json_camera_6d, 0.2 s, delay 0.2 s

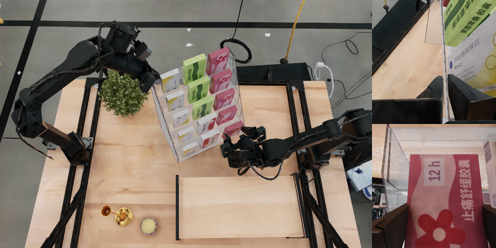R 184 29 1027, -35 -48 80, -90 40 -16, 62. L -93 -158 869, 72 15 68, 42 69 -59, 3. Camera 1058, -1 -40 -92
{"right": {"position": [0.184, 0.029, 1.027], "rotation": [0.242, 0.780, 0.577, -0.903, 0.398, -0.160], "gripper": 0.062}, "left": {"position": [-0.093, -0.158, 0.869], "rotation": [0.554, -0.713, -0.430, 0.421, 0.685, -0.594], "gripper": 0.003}}

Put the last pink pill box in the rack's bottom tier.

{"right": {"position": [0.175, 0.027, 1.060], "rotation": [0.247, 0.776, 0.580, -0.901, 0.404, -0.158], "gripper": 0.056}, "left": {"position": [-0.093, -0.158, 0.869], "rotation": [0.556, -0.711, -0.430, 0.420, 0.687, -0.593], "gripper": 0.000}}
